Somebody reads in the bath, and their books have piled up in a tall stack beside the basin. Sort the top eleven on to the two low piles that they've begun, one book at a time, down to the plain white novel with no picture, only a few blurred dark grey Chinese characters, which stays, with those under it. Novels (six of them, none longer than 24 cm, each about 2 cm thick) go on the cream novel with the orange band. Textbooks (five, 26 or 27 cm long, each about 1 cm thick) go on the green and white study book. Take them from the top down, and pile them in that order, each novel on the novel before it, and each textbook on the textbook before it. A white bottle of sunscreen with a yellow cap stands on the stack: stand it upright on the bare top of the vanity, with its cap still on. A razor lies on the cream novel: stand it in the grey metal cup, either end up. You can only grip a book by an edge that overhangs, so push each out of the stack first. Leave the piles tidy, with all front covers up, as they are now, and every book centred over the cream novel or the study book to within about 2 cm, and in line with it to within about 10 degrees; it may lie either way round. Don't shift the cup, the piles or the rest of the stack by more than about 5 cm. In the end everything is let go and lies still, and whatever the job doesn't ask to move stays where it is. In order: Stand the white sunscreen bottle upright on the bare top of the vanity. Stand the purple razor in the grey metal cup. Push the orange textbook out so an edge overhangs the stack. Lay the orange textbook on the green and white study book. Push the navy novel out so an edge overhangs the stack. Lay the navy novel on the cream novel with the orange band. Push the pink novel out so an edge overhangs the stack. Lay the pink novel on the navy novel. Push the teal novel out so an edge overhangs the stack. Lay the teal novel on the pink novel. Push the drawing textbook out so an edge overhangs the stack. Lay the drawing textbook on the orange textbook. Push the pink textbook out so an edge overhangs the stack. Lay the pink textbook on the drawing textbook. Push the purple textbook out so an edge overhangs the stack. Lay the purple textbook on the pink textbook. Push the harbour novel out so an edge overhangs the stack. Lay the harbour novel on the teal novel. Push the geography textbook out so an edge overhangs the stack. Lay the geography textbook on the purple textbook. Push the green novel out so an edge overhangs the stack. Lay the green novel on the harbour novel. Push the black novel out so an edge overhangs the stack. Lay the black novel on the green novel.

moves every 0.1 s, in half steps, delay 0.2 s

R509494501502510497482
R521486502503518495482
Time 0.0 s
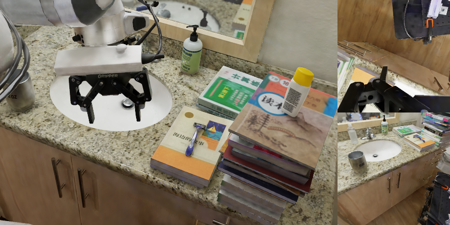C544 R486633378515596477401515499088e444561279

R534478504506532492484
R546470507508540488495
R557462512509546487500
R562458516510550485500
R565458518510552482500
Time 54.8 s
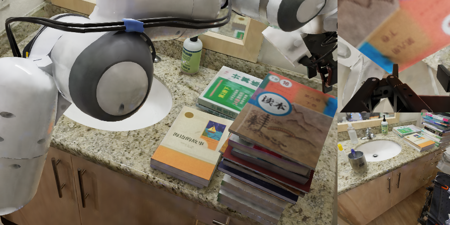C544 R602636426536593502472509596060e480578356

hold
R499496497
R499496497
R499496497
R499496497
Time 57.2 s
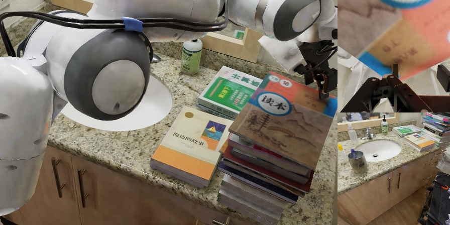C544 R601640423537593501473509596060e478575353

R458506440
R467500456
R476492472
R491464492
R502438508502502501500
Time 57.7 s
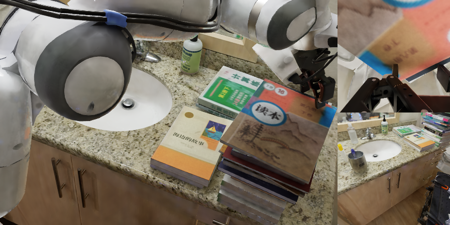C544 R596639415536593502473509596060e473569347

R492436497504514512500
R480440484509526523500
R468460469515536532500
R463474458517540536500
R460484451517540538500
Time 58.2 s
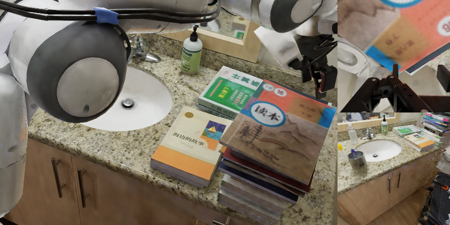C544 R592630413530595502482504598060e472568345

R456488451517540538500
R454488454519540540500
R452486457520542538500
R453486459519542540500
R454486461519542540500
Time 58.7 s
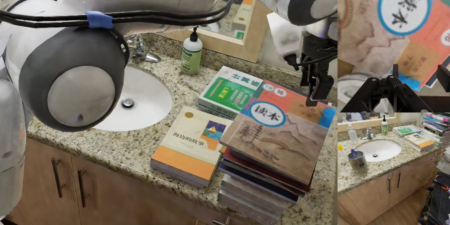C544 R584628403509599507508492599060e473566341

R455486462516542540500
R457488464516542540500
R459488467516540540500
R461486469516540540500
R463486470515540542500
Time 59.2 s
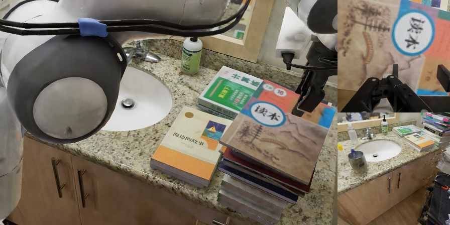C544 R576626395488598517537489592060e474565337

R464486471515542542500
R466486472514542543500
R469488474512540542500
R469490474512540542500
R472494476512540542500
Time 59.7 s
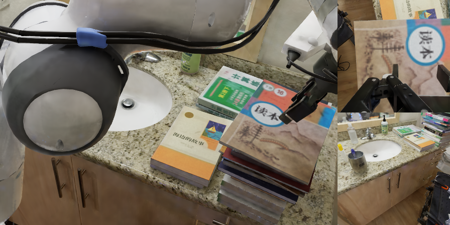C544 R569624388470591529561495579060e476565333

R474496478513540545500
R474496478513540545500
R477496477513540545500
R479496478511540544500
R480496479510540546500
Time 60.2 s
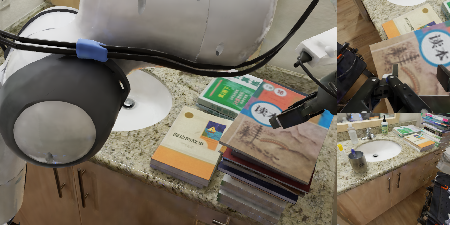C544 R564623382456579543578510562060e478565330

R482496480510540546500
R484496482512540547500
R486498481513540545500
R486500481513540545500
R487500479513540545500
